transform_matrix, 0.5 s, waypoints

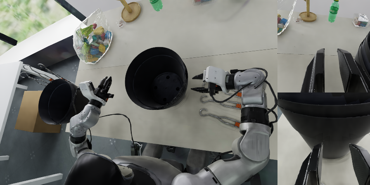R 328 -120 136, 5 95 -31, 100 -5 0, 34. L 325 204 226, 95 -6 -30, -2 -99 15, 16. Camera 155 -204 718, 20 46 -87, 13 -89 -44
right matrix: 0.014 0.999 0.046 0.328 0.310 -0.048 0.949 -0.120 0.951 0.001 -0.311 0.136; gripper: 0.034
left matrix: 0.307 -0.018 0.952 0.325 0.138 -0.988 -0.063 0.204 0.942 0.151 -0.301 0.226; gripper: 0.016

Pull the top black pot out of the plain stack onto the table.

right matrix: 0.015 0.999 0.048 0.328 0.309 -0.050 0.950 -0.120 0.951 0.001 -0.309 0.137
left matrix: 0.434 -0.266 0.861 0.373 0.064 -0.944 -0.324 0.129 0.899 0.196 -0.392 0.230; gripper: 0.017
